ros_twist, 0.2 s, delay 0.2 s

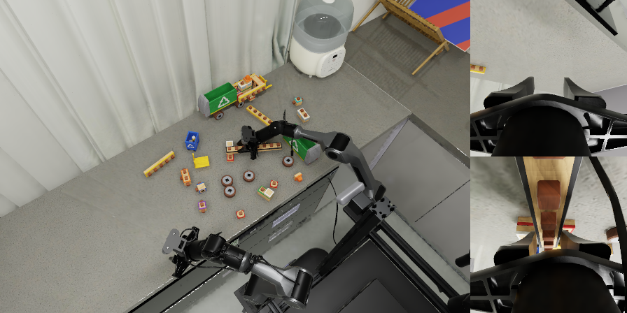R 518 -8 50, 36 61 -71, -87 48 -3, 31. L 225 469 205, 55 38 -74, -58 82 0, 42. Camera -135 486 1302, 43 -30 -85, -58 -81 0

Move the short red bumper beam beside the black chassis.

right_twist: {linear: {x: 0.001, y: -0.007, z: -0.001}, angular: {x: 0.13, y: 0.21, z: -0.18}}
right_gripper: {position: 0.000}
left_twist: {linear: {x: 0.000, y: 0.000, z: 0.000}, angular: {x: 0.00, y: 0.00, z: 0.00}}
left_gripper: {position: 0.042}
